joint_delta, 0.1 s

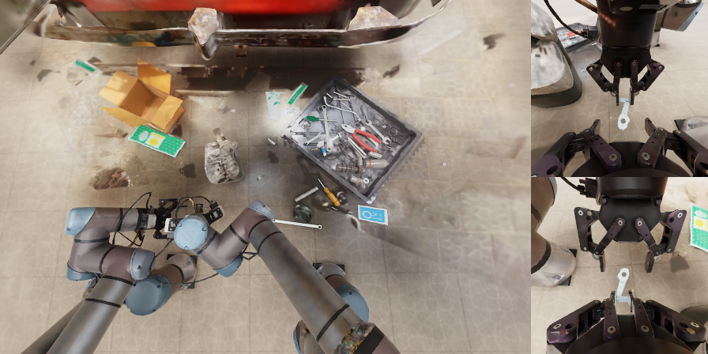R joints 139 -75 114 -144 -77 -219, 238 230 99, 0 33 -95, 100 0 0, 28. L joints 86 -115 152 -130 -127 -94, 244 288 102, 0 -59 -81, -100 1 -1, 88. Camera 317 -63 819, 16 4 -99, 5 -100 -3

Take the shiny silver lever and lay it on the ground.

R500500500500500500472 L500500501498500500496
